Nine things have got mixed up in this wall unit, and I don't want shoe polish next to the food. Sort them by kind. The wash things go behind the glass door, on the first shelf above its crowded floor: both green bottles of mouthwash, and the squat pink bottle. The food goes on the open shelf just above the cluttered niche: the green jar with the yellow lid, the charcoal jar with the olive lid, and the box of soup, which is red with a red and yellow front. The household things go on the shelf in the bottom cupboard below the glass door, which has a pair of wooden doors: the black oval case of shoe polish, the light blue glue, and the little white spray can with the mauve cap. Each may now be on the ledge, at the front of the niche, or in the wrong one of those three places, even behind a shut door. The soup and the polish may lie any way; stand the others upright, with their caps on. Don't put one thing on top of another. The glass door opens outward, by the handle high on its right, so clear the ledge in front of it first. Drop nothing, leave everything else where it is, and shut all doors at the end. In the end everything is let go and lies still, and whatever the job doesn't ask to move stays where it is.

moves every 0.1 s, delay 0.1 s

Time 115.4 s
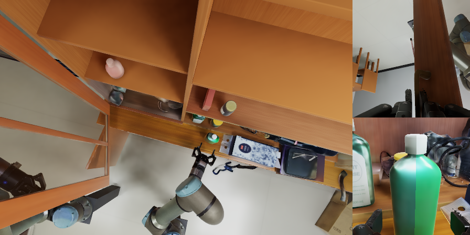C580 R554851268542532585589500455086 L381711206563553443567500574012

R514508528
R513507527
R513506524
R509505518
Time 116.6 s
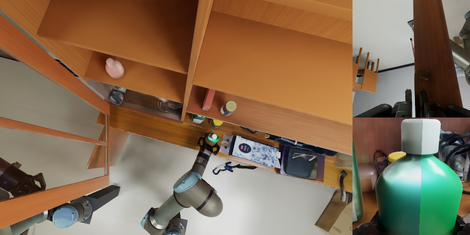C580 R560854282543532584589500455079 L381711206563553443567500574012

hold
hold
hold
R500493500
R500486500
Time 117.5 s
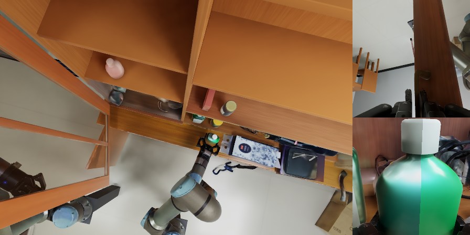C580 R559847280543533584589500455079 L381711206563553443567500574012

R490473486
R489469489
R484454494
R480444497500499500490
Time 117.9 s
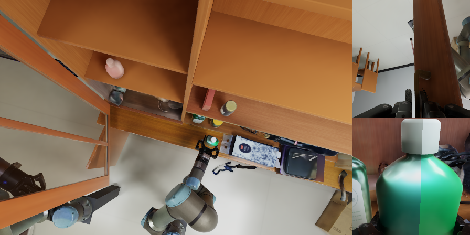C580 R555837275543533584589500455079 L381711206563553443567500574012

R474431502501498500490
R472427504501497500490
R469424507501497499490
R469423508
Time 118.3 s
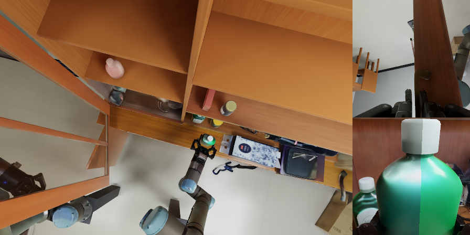C580 R547816276540534585590500457079 L381711206563553443567500574012

R466425510501497499490
R464426511501497500490
R461428512501496500490
R459428512501497500490
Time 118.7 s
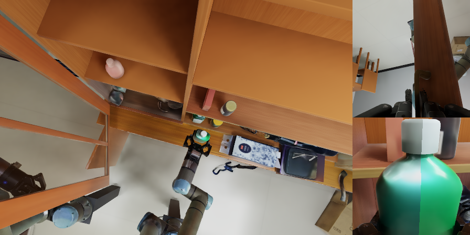C580 R532787280537534587592500461079 L381712206563553443567500574012

R457430514501497499490
R456431515501497499490
R455433518501496500490
R455434519501496500490
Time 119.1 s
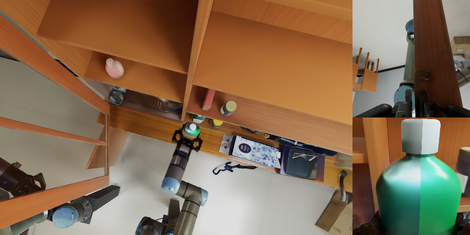C580 R516763285534534588593500464079 L381712206563553443567500574012

R455436524501497500490
R455437527501497500490
R458443534501497500490
R460447538501497500490
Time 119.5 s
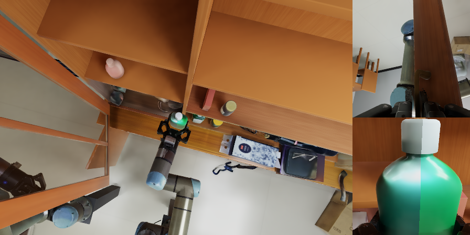C580 R502743293530533589595500468079 L381712206563553443567500574012

R466454545
R470458549501498500490
R478466556
R483472559501498500490
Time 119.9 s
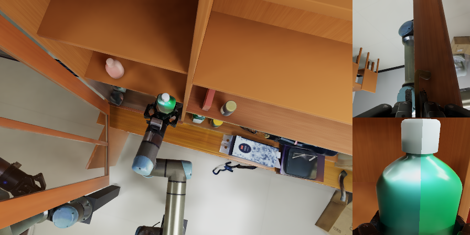C580 R489726313528533590596500471079 L381712206563553443567500574012

R494481556500498500490
R502487550500497500490
R508496541
R510500535501498500490
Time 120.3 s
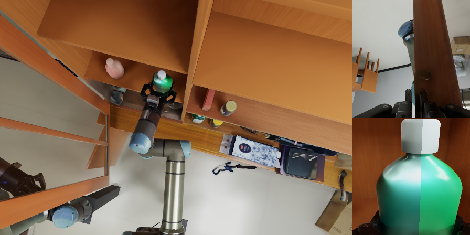C580 R488722332525533591596500473079 L381712206563553443567500574012

R508504526
R507504521
R504504514
R504505510
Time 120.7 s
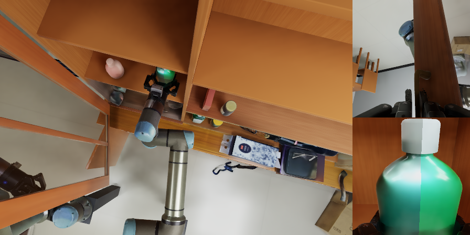C580 R490724340524533591597500474079 L381712206563553443567500574012

R502506505
R501506503
R500504501
hold
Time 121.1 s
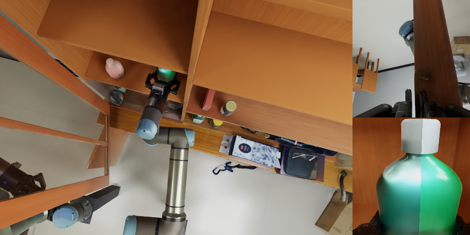C580 R491727342524533591597500474079 L381712206563553443567500574012

R500498500
R500498500
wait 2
R500504500
R500510500
R500512500
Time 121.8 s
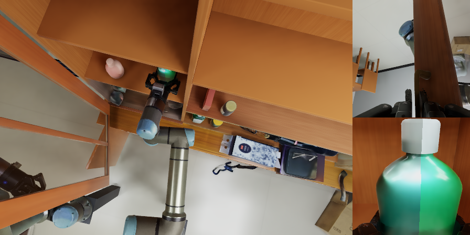C580 R491728342524532591597500474079 L381712206563553443567500574012

R500510499
R500504499
hold
R500498499
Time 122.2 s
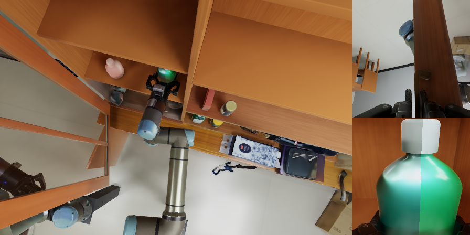C580 R491732342524533591597500474079 L381712206563553443567500574012

R500498499
R500498499
R500498499
hold
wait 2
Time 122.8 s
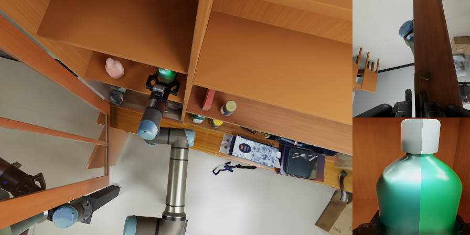C580 R491731342524533591597500474079 L381712206563553443567500574012

R500500500500500500514
R500500500500500500508
R500500499500500500508
hold
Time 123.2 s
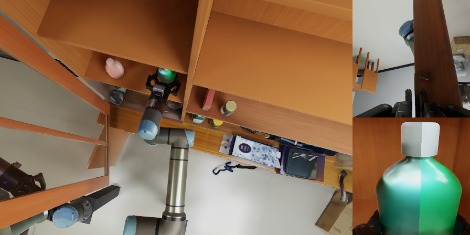C580 R491731342524532591597500474085 L381712206563553443567500574012

R498500494
R496500490
R494498481
R493497477
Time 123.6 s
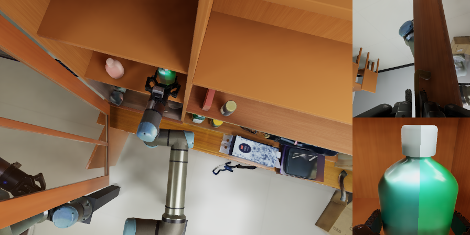C580 R490730338524532591597500474087 L381712206563553443567500574012

R493495475
R493494477
R493491476
R492489475
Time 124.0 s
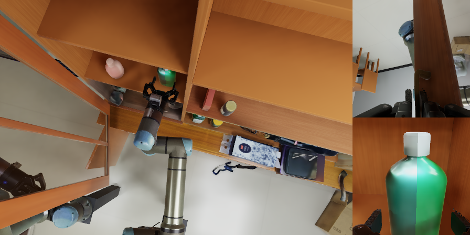C580 R488728330524532591597500474087 L381712206563553443567500574012

R495492483
R497498493
R500502500
hold
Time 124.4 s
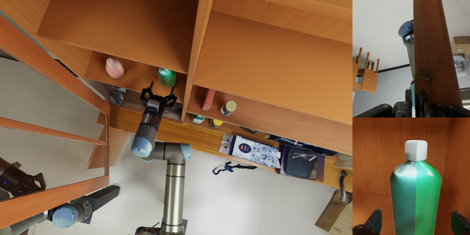C580 R486726325524532591597500474087 L381712206563553443567500574012

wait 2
R500516492500501501500
R501531484
R502548473501503502500
R502555469501504502500
R506562468501504502500
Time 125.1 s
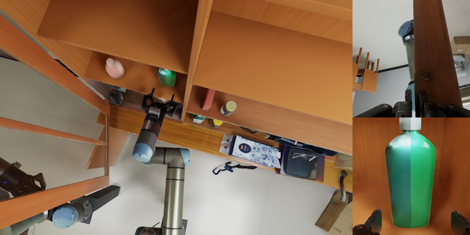C580 R487738319526532591596502472087 L381712206563553443567500574012

R509563470501503502500
R516564475
R519564479
R525564483
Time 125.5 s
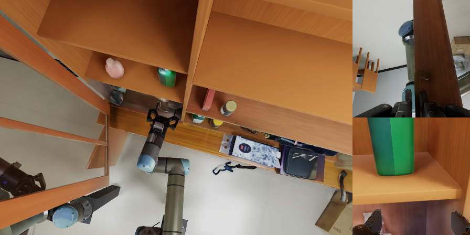C580 R491761308528532590595504469087 L381712206563553443567500574012

R528566486
R532567489499499500500
R534567490
R535566491499498500500
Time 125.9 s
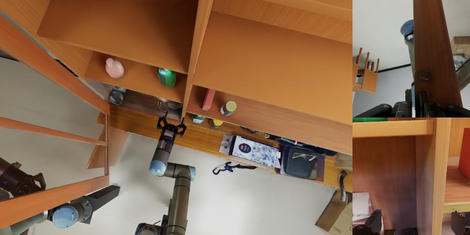C580 R502785303528532590595504469087 L381712206563553443567500574012

R535566491500498499500
R535565490499497499500
R535566489499497499500
R535565488499497499500
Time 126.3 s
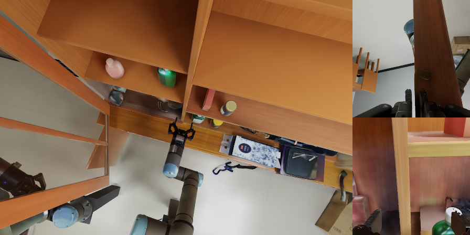C580 R516812299525533591596503472087 L381712206563553443567500574012

R535565487499497498500
R532560487499496498500
R529555487499496499500
R522543490
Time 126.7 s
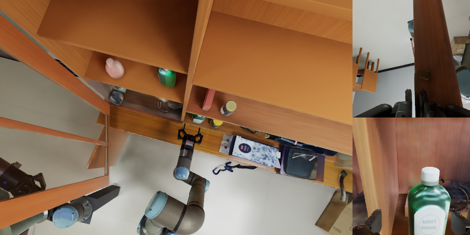C580 R528833295522533592597501477087 L381712206563553443567500574012

R517534491500498499500
R508518496
R504509498
hold
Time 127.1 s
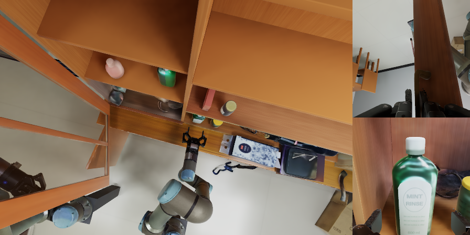C580 R532842293520532592598500479087 L381712206563553443567500574012

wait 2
R503504510
R506507520500498500500
R507509529
R507509530
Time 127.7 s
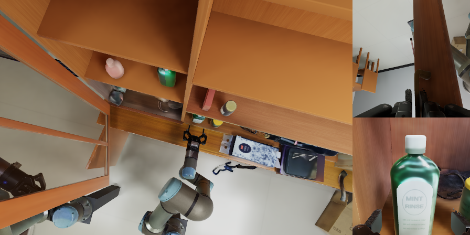C580 R534844299519532593598500480087 L381712206563553443567500574012

R506508531
R507508530
R506507528
R506506527
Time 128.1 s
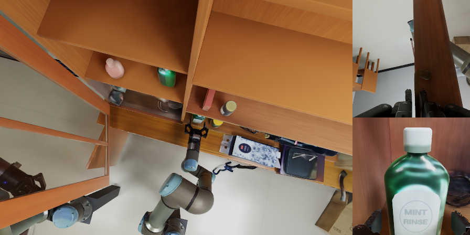C580 R536846308519532593598500480087 L381712206563553443567500574012

R503504520
R502503515
R501502506499499500460
R501501504499499500460
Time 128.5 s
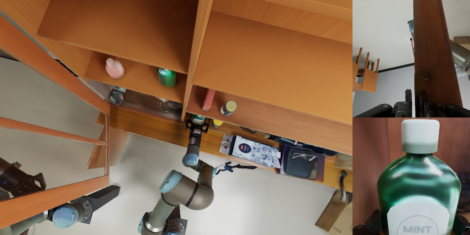C580 R537847316519532593598500480086 L381712206563553443567500574012

R500501501500500500460
R500500501500500500460
R500500500500500500460
R500500500500500500460
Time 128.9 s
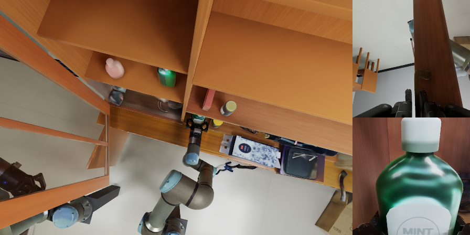C580 R538848316518533593598500481080 L381712206563553443567500574012

hold
hold
hold
hold
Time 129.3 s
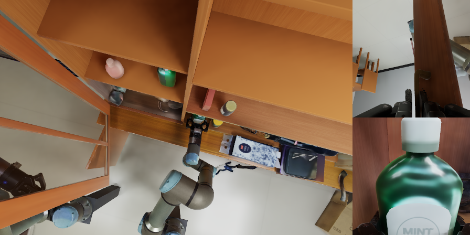C580 R538848316518533593598500481080 L381712206563553443567500574012

R499492500
R499485500
R499478497
R499477493
R497475484
R495474477
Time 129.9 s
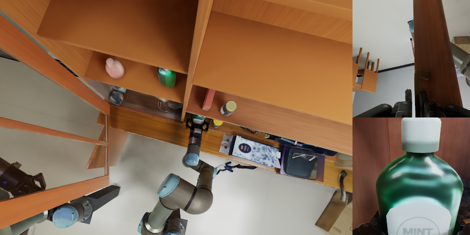C580 R537840313518533593598500481080 L381712206563553443567500574012

R488466468502499499490
R482460464503498498490
R474452468504498498490
R471451474504498498490
